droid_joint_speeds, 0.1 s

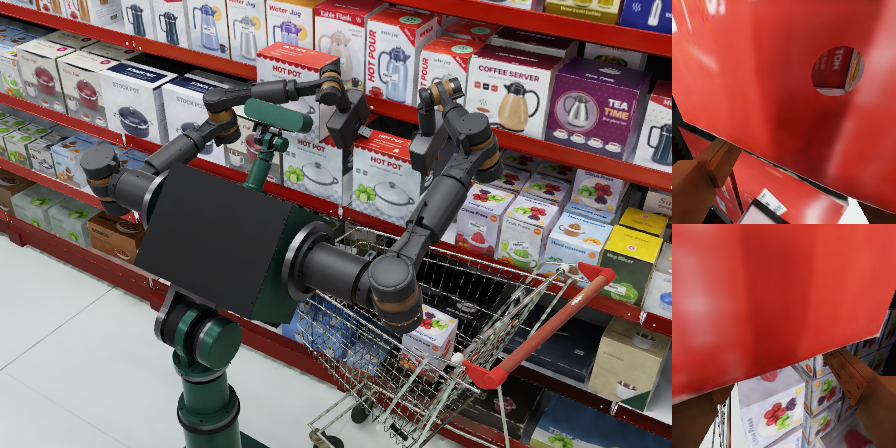R joints 62 89 -12 -48 99 74 -44, 779 -146 230, 44 10 -89, 90 0 44, 50. L joints -56 99 -3 -51 -80 85 28, 779 87 226, 44 -4 -90, -90 -2 -44, 51. Base. Head 0 30. Camera -828 -906 1237, 69 46 -56, 55 -83 0

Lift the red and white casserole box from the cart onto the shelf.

[-0.06, -0.01, -0.03, -0.06, -0.04, -0.07, 0.05, 0.30, 0.07, -0.03, 0.03, -0.08, 0.05, -0.04, -0.05, 0.31, 0.000, 0.000, 0.00, 0.00, 0.00]
